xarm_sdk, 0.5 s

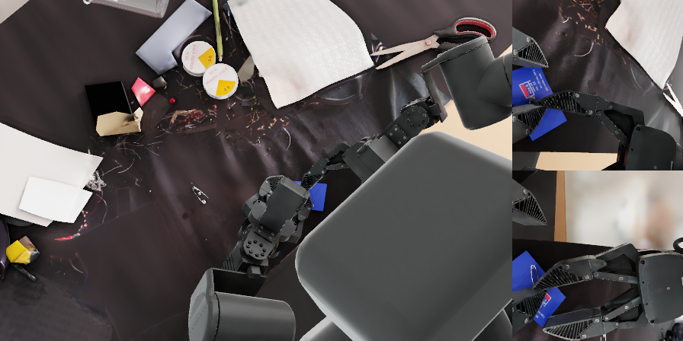R 165 -62 13, -9 82 -57, 99 10 -1, 74. L 216 -45 16, 26 -62 -74, -94 -35 -3, 46. Camera 138 91 1028, 14 -11 -98, -60 -80 0
right.set_servo_cartesian([164.6, -62.1, 13.1, -179.2, -55.2, 95.3])
right.set_gripper_position(582)
left.set_servo_cartesian([215.7, -45.0, 16.1, -177.7, -42.3, -70.9])
left.set_gripper_position(365)

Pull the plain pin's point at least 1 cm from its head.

right.set_servo_cartesian([187.9, -57.0, 24.7, -179.9, -56.1, 107.5])
right.set_gripper_position(419)
left.set_servo_cartesian([214.0, -39.0, 8.3, -178.0, -41.1, -70.4])
left.set_gripper_position(358)
